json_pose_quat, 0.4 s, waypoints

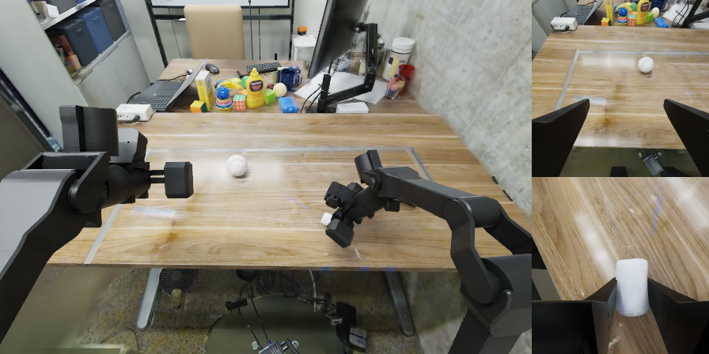R 400 -154 49, 19 40 -90, 86 -50 -3, 27. L 355 249 279, 75 -1 -66, 0 -100 2, 86. Camera 11 28 641, 69 0 -72, 0 -100 -1
{"right": {"position": [0.400, -0.154, 0.049], "rotation": [0.127, -0.846, -0.482, -0.187], "gripper": 0.027}, "left": {"position": [0.355, 0.249, 0.279], "rotation": [0.009, 0.912, 0.003, 0.411], "gripper": 0.086}}

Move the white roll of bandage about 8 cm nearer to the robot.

{"right": {"position": [0.354, -0.153, 0.026], "rotation": [0.124, -0.848, -0.479, -0.189], "gripper": 0.000}, "left": {"rotation": [0.008, 0.911, 0.004, 0.411]}}
